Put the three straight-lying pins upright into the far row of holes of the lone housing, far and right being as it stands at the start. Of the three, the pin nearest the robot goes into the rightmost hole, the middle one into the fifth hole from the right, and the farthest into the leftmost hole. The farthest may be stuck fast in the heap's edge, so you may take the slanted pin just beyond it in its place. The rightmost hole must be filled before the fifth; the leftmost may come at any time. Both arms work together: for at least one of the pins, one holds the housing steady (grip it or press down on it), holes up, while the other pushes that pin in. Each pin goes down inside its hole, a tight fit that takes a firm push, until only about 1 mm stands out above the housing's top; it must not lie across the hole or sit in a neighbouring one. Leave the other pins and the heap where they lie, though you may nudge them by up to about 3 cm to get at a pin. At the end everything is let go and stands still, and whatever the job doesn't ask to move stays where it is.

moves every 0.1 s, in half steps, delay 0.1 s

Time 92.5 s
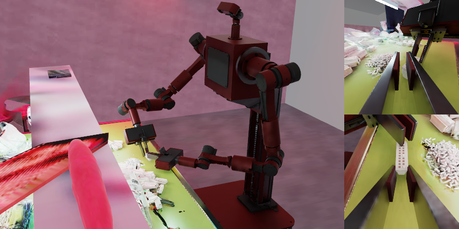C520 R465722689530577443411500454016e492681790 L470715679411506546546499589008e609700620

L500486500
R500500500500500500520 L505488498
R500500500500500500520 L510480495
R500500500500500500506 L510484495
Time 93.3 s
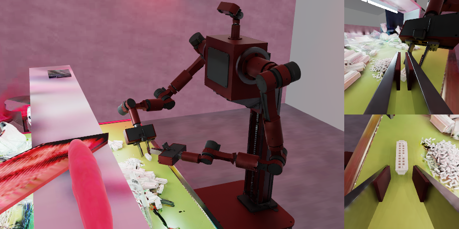C520 R465722689530577443411500454035e492681790 L474708677411505546546499589007e615700623

R495498507 L505500498
R493496513 L505500498
R493496513 L505500498
R493496513 L505502498
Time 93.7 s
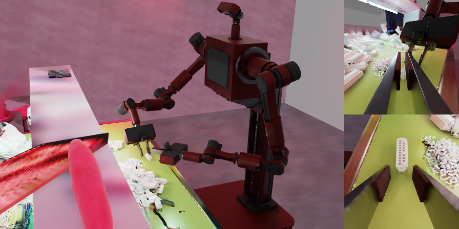C520 R464722691530577443411500454035e492681791 L475708676411505546546499589007e617700623

R494496511 L505502498
R495496509 L503500497
R497496509 L503500497
R497498509 L503500499
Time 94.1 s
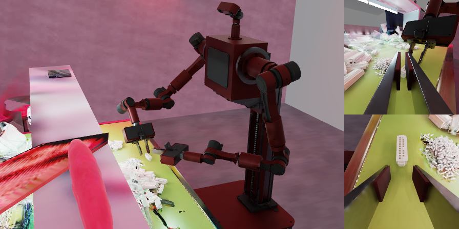C520 R463721693530577443411500454035e491681792 L476708676411505546546499589007e617700622

R495498507 L503500499
R496498505 L503500499
R498498506 L503500499
R498498506
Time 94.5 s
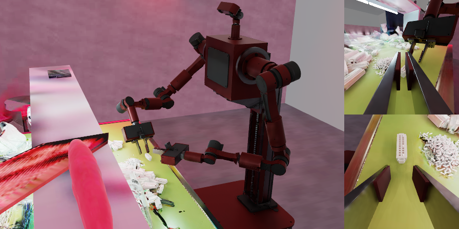C520 R462720694530577443411500454035e491681793 L476707676411505546546499589007e618700622

R498498506 L503500499
R497498503
R497498503
R498498506 L503500499
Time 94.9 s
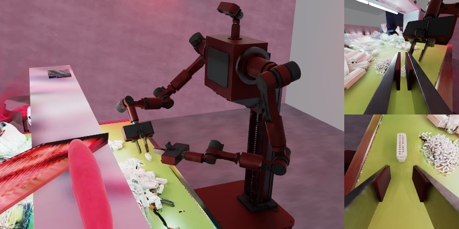C520 R462720695530577443411501454035e490681794 L476707676411505546546499589007e618700622

R498500506
R499500504
R499498504 L503500499
R496498505
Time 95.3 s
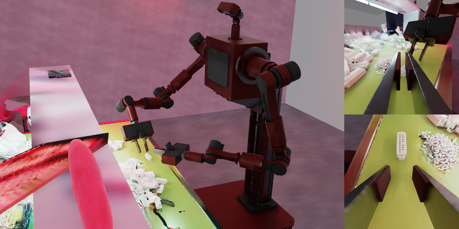C520 R461720696530577443411501454035e490681794 L477707675411505546546499589007e619700622

R496498505 L503500499
R499498504
hold
hold
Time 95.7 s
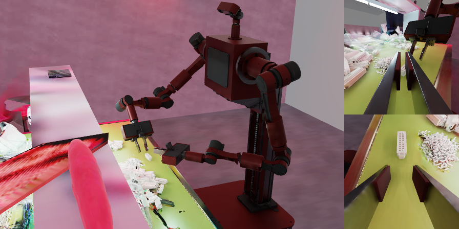C520 R461719697530577443411501454035e490681795 L477707675411505546546499589007e619700622

hold
hold
hold
hold
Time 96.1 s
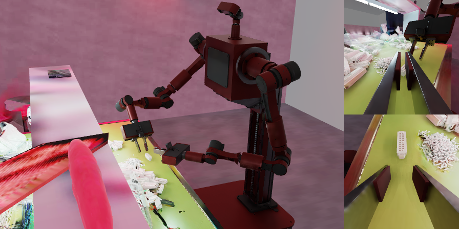C520 R461719697530577443411501454035e490681795 L477707675411505546546499589007e619700622

hold
hold
hold
hold
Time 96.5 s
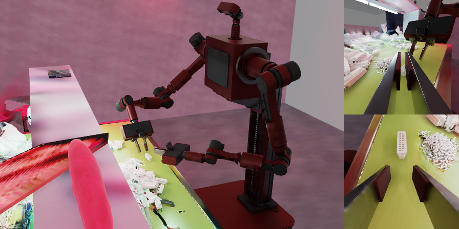C520 R461719697530577443411501454035e490681795 L477707675411505546546499589007e619700622

hold
hold
hold
hold
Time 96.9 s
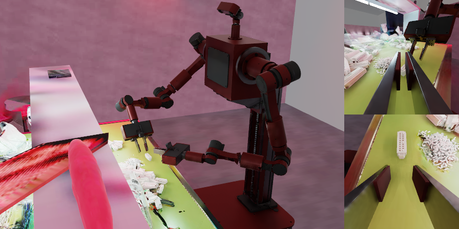C520 R461719697530577443411501454035e490681795 L477707675411505546546499589007e619700622

done
